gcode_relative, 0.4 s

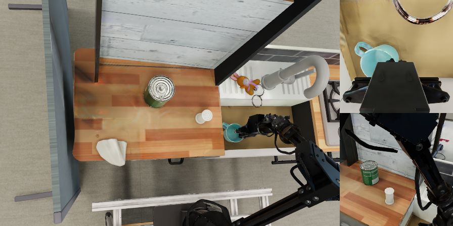R 257 -165 -55, -1 9 -100, 4 -100 -9, 5. Camera 126 266 710, 21 -24 -95, 4 -97 26

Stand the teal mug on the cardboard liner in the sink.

G91 G1 X1.2 Y-0.3 Z-2.5 A0.1 B-0.4 C-0.4 S29.8
